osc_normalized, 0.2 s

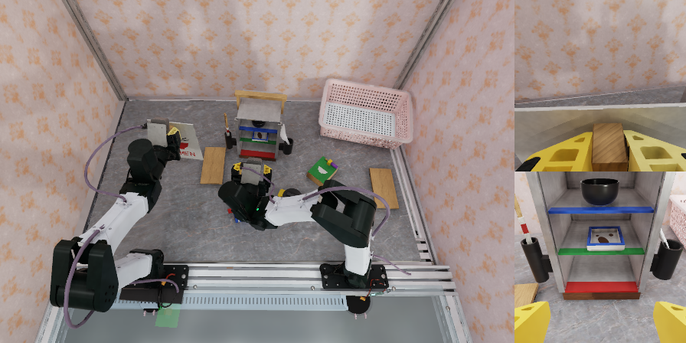R 313 7 146, 97 -12 -20, -12 -99 -1, 70. L 383 260 245, 98 -13 -16, -13 -99 1, 18. Camera -165 -1 939, 50 -1 -86, 0 -100 1

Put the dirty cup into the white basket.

[0.001, 0.002, -0.001, 0.000, 0.000, 0.000, -0.50, -0.002, 0.031, -0.026, 0.008, 0.011, 0.007, 1.00]
